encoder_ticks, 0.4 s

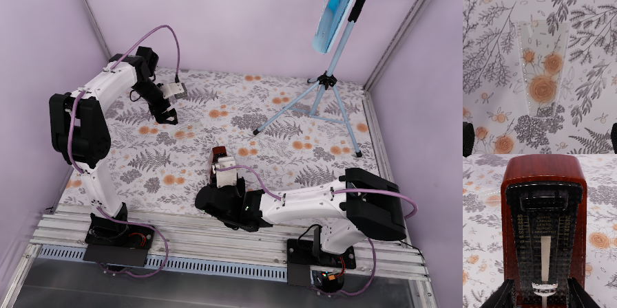R joints 84 86 44 -7 56 43, 179 11 143, 87 26 -43, 29 -96 1, 29. L joints -6 108 93 -61 18 53, 400 214 140, 18 -32 -93, -87 -49 0, 89. Camera -182 -34 840, 53 3 -85, 9 -100 2
3001,3027,2552,1971,2684,2535,29,1982,3277,3101,1349,2248,2650,89

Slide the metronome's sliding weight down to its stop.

3001,3027,2552,1971,2684,2535,23,1982,3277,3101,1349,2248,2650,90
